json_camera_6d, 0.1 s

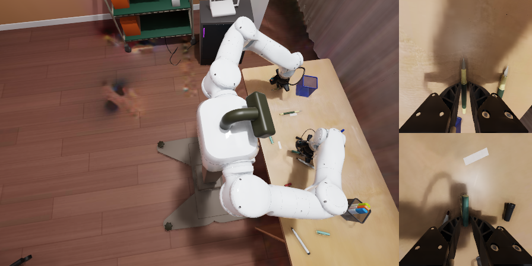R 561 108 1072, 0 33 94, 27 -91 32, 16. L 497 -284 1208, 17 27 95, -29 -90 31, 16. Camera 1060, 0 -33 -94
{"right": {"position": [0.561, 0.108, 1.072], "rotation": [-0.963, -0.253, 0.087, 0.268, -0.909, 0.318], "gripper": 0.016}, "left": {"position": [0.497, -0.284, 1.208], "rotation": [-0.940, 0.333, 0.076, -0.295, -0.903, 0.314], "gripper": 0.016}}

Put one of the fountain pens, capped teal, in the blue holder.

{"right": {"position": [0.560, 0.109, 1.072], "rotation": [-0.965, -0.248, 0.084, 0.262, -0.911, 0.318], "gripper": 0.000}, "left": {"position": [0.497, -0.283, 1.209], "rotation": [-0.941, 0.331, 0.070, -0.295, -0.903, 0.313], "gripper": 0.000}}
